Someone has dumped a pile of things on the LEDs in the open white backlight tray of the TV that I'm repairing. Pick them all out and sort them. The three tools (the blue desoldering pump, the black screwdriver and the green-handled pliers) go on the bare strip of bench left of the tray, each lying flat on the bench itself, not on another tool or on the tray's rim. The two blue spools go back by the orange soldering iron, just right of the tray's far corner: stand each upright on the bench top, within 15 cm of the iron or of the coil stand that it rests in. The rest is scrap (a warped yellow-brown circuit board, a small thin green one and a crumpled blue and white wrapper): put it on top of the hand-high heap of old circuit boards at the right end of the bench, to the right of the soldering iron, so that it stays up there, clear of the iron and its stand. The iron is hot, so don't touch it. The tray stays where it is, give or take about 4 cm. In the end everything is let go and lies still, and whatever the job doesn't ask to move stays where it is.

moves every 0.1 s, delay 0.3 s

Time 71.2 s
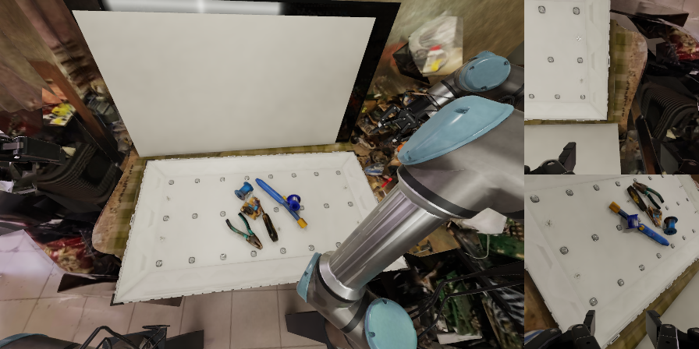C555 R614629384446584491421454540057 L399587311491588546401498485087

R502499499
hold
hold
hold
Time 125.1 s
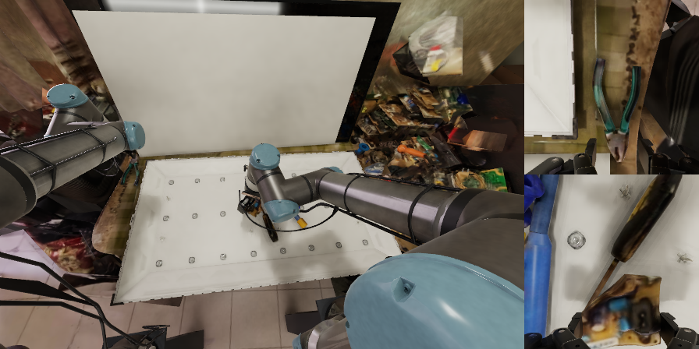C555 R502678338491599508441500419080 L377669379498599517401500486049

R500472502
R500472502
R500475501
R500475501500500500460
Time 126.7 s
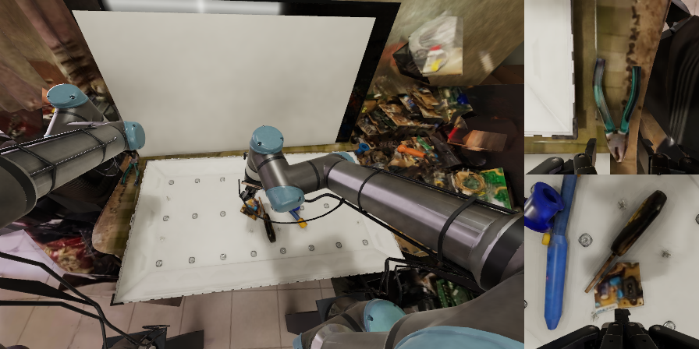C555 R502665338491599507441500419001 L377669379498599517401500486049

R531494522501517500500
R566489543503534501500
R607482562505554501500
R596484553505547501500
R625479557506559501500
R596484540505545501500
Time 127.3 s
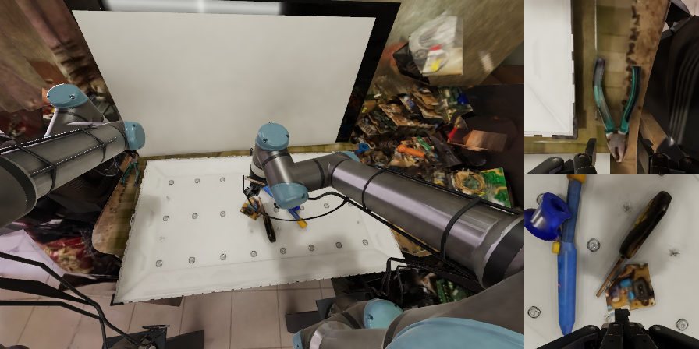C555 R508664343491599509431501427000 L377669379498599517401500486049

R623480539506556501500
R644477533507565502500
R620481524506554501500
R629480515507557501500
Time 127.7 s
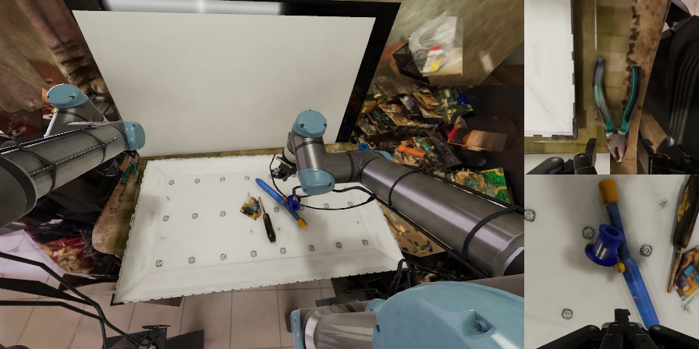C555 R534659357496599516407502464000 L377669379498599517401500486049

R620482506507553501500
R602484501506545501500
R574488499505532501500
R546492498503520500500
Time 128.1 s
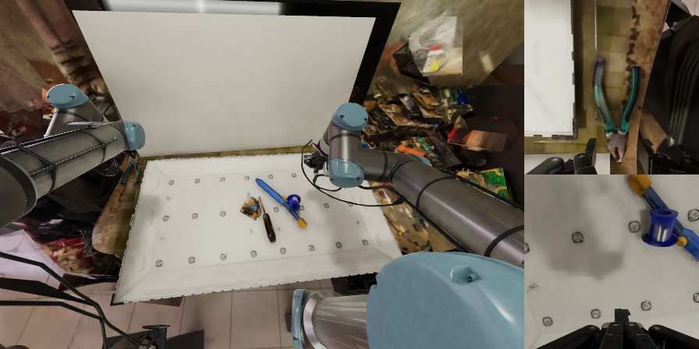C555 R565655364504598521401502512000 L377669379498599517401500486049

R525496498502510500500
R512498499501505500500
R506499499
R503499500
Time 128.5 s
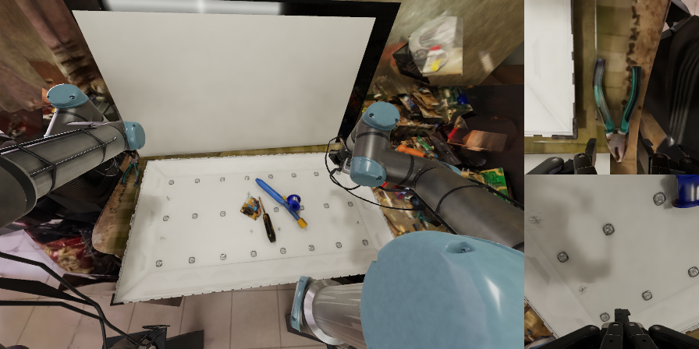C555 R585652365510597523409500541000 L377669379498599517401500486049

hold
hold
hold
hold
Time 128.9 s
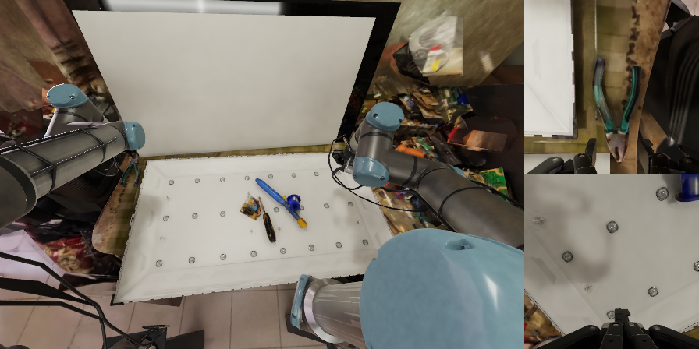C555 R587651364511597523410500544000 L377669379498599517401500486049

hold
L506500501
L522500503500500499500
L548499504499499498500
L579499504498499497500
L611499501496498495500
L639499495495498495500
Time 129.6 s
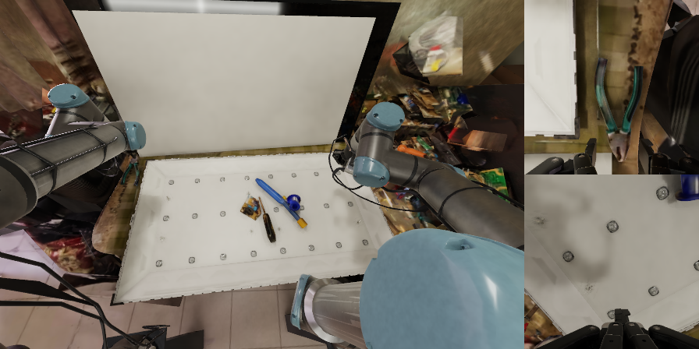C555 R587651364511597523410500544000 L379669379498599517401500486049

L615500493496498496500
L631500484495497496500
L645500472494497496500
L618500475495497497500
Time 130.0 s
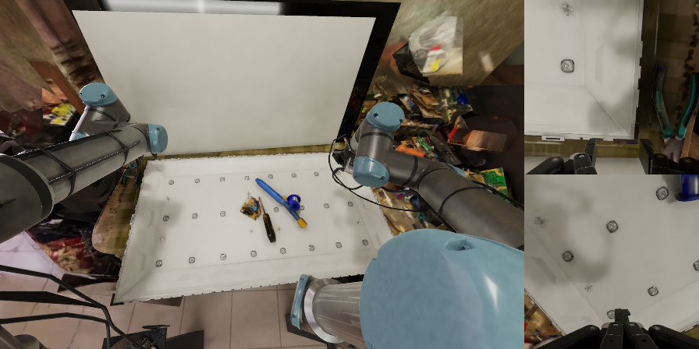C555 R587651364511597523410500544000 L402669381501599515401503484049

L635499461494497497500
L599499468495498498500
L617499453494497498500
L631500437493497499500
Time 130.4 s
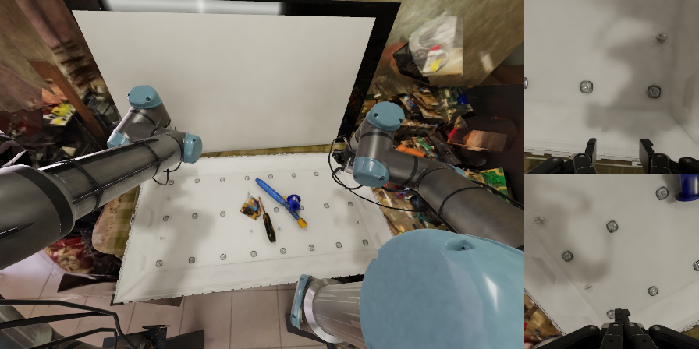C555 R587651364511597523410500543000 L434668377504599511402506482049

L607500445494497499500
L617500430493497500500
L617500418493497501500
L592500432494497501500
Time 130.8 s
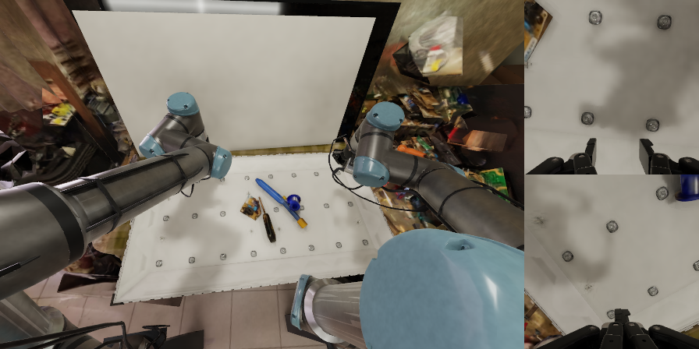C555 R587651364511597523410500543000 L462668367505600506402506479049

L593500422494497502500
L588500417494497502500
L584500411495497503500
L576500412495497503500
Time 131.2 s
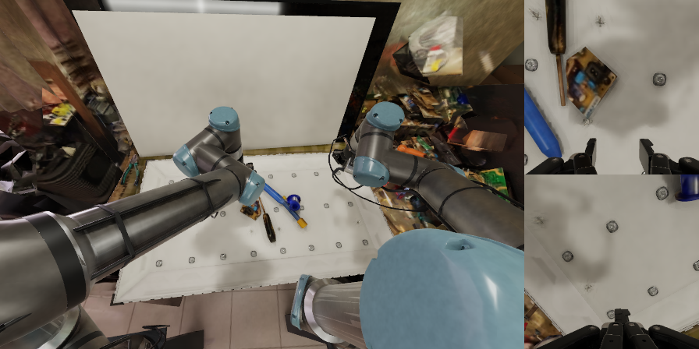C555 R587651364511597523410500543000 L489668350505600501403505476049

L561500422496497503500
L544501440497498502500
L527501460
L515501476
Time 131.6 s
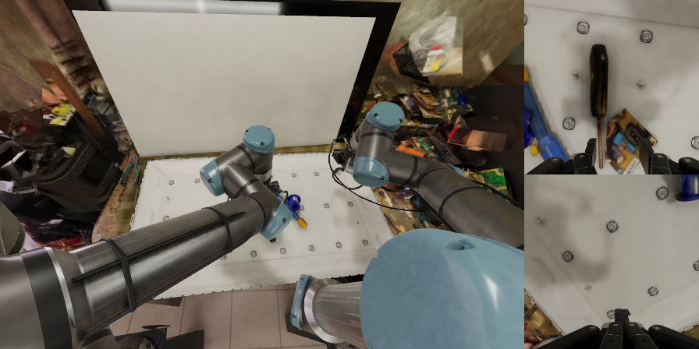C555 R587651364511597523410500543000 L510668331503600497404502474049

L508500487
L503500494
L501500497
hold
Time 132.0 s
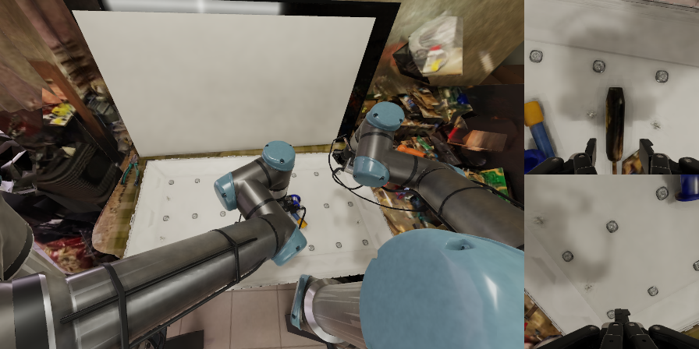C555 R587651364511597523410500543000 L518668320502600495404500472049

hold
L499500502
L499500502
L499500502
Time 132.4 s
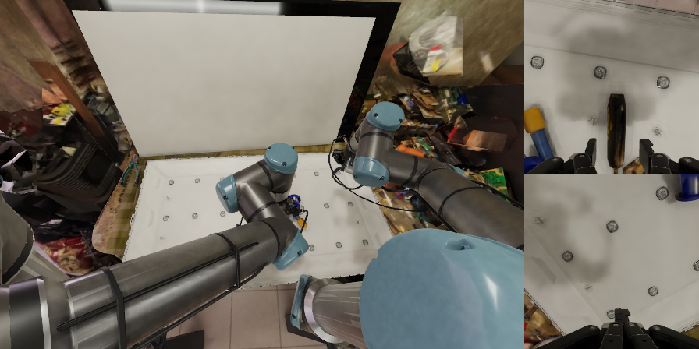C555 R587651364511597523410500543000 L519668318502600494404500472049

L499500502
hold
hold
hold
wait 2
